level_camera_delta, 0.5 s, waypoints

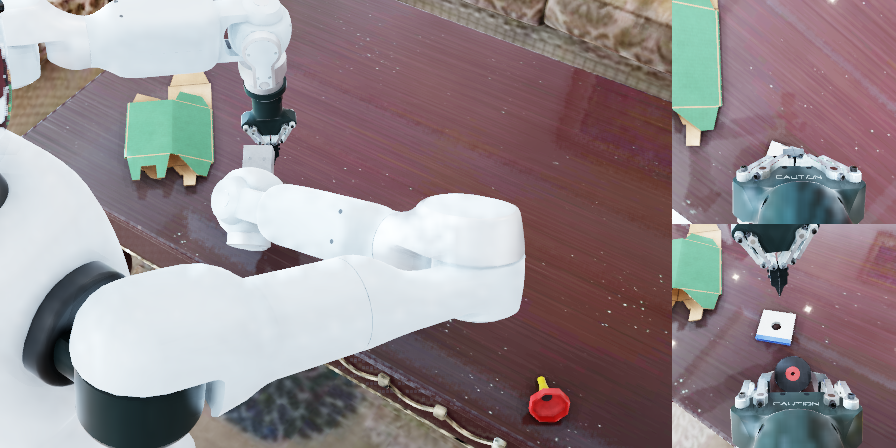R -104 1029 823, 5 84 53, 100 -1 -7, 51. L -115 1014 958, 0 100 0, 99 0 11, 0. Camera 1064, 0 78 63, 100 0 0

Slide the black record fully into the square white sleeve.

R475509517499512501493 L500500500500500500500
